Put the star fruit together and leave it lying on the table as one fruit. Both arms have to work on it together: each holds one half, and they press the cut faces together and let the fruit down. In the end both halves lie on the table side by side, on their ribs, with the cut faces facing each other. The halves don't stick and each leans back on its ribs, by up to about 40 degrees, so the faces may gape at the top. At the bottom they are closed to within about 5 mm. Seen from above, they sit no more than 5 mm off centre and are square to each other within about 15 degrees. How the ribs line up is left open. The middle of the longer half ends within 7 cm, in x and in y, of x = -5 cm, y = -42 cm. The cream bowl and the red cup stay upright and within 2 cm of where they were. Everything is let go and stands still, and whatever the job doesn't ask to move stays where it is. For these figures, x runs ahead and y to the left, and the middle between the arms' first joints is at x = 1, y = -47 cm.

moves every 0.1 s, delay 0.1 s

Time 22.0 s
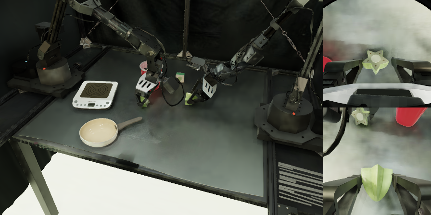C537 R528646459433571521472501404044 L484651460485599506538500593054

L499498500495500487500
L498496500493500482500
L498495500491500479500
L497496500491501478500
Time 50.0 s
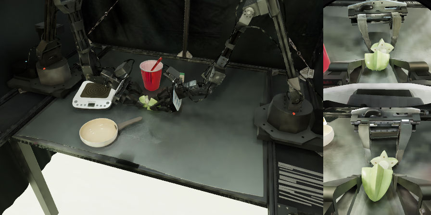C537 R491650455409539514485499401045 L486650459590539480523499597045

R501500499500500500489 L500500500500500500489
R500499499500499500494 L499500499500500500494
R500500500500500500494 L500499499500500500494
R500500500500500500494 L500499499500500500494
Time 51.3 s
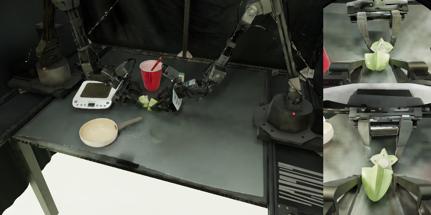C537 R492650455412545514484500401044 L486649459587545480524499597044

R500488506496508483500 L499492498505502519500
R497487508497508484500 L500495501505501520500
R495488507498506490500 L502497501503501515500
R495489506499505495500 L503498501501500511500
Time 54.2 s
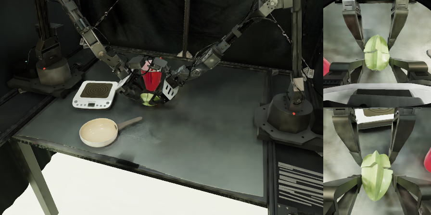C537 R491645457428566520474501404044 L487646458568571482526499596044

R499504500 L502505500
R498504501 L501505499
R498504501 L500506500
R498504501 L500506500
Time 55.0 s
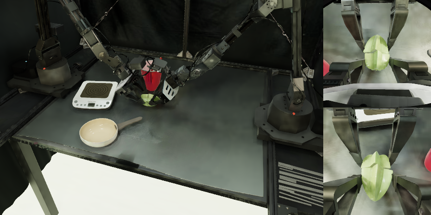C537 R492646457428566520474501403044 L487646457568571482527499596044

R503506499500501504500 L495506502499500496500
R503506499501501505500 L494507501499501494500
R503507498501500506500 L493508501500501494500
R504507497502500507500 L493508500500501493500
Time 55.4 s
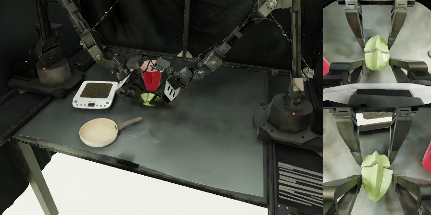C537 R492645457424561522473500404044 L487646458573565481526500597044

R503508497502500507500 L493508500499501493500
R505509497501500506500 L492508500499501494500
R504509497501500506500 L493508501499501494500
R505509497501500506500 L493508500499501494500
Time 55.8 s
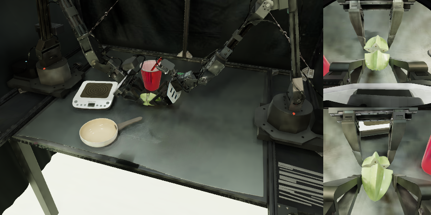C537 R492645457418552524473500404044 L487646458580557479526499597044

R505509497501500506500 L494508500498501493500
R505510497501500506500 L494507500498500493500
R505511497501500505500 L493508501499501494500
R505511497501500504500 L493507501499501494500
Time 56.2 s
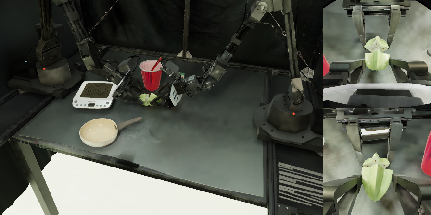C537 R492645457413543525473500404044 L487646458585548477526499597044

R505511497501500502500 L494508501500500497500
R504512497500500501500 L495508501500500499500
R503513497 L496509500
R503513498 L496509500
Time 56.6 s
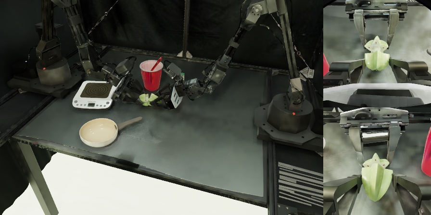C537 R492646457411538525472500404044 L486647458587543477526499596044

R503512498 L497509500
R502511498 L497508500
R502511498 L498506500
R502510498 L498506500
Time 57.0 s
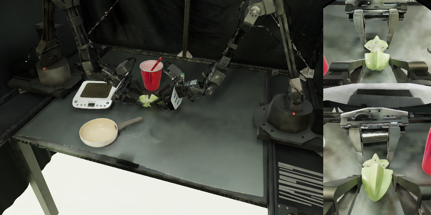C537 R492646457411538525472500404044 L486648458587543476527499596044

R502510498 L498505500
R502509498 L498505500
R502509498 L497505500
R502507498 L497504500
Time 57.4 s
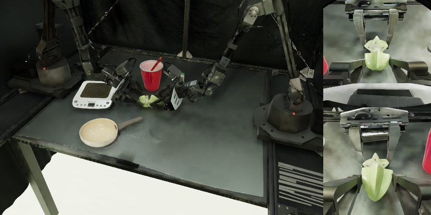C537 R492647457411539525472500404044 L486649458587543476527499596044

R502505498 L498503500
R501502498 L498502500
R501502498 L498502499
hold
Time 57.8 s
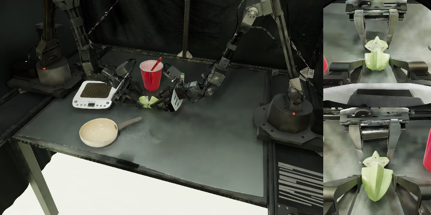C537 R493649457412539525472500404044 L486649458587544477527499596044

hold
hold
hold
hold
hold
L499501502
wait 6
R500500501500500500514 L500500500500500500514
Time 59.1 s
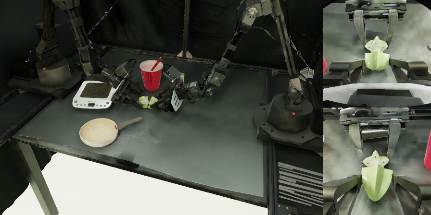C537 R493649456412540525473500404044 L486649458587544476527499596044

R499500501500500500511 L500500500500500500512
R500500501500500500507 L500500501500500500508
hold
hold
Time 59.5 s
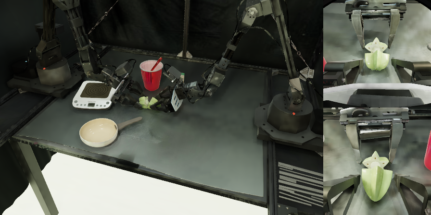C537 R493649456412539525473500404054 L486649458587544476527499596054

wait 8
R500500500500500500494 L500499499500500499494
R500500500501500500494 L500500499500500500494
R500500500500500500489 L500500499500500500489
R500500500501500500489 L500501499500500500489
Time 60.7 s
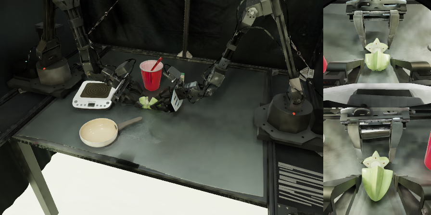C537 R493649456412540525473500404048 L486649458587543476527499596048

R500500501500500500489 L500500500500500500489
R499499499500500500489 L500500500500500500489
R501501500500500500489 L499501499500500500489
R500500499500500500494 L500500499500500500494
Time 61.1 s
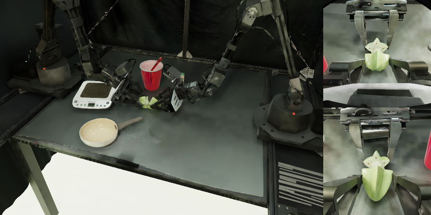C537 R493649456412540525473500404045 L486649458587543476527499596044

R500500499500500500494 L500501500500500500494
R500500501500500500494 L499501500500500500494
R500500500500500500504 L500500499500500500504
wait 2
R500499499
R500498499
R500497499
R499498497
R499498497
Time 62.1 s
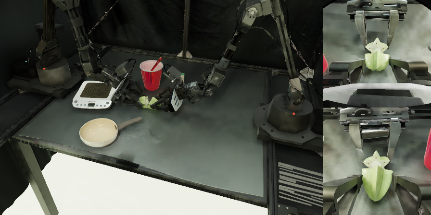C537 R493649456412540525472499404044 L486649458587543477526499597044

R499499497
R498499497
R498500497
R498499497
R499500497
R498500497
R498500497
R498500497
R499500497
R499500497
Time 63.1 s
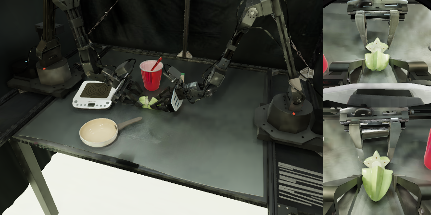C537 R493649456412540526472499404044 L486649458587543477526499597044

hold
hold
hold
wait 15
R500500501500500500514 L500500500500500500514
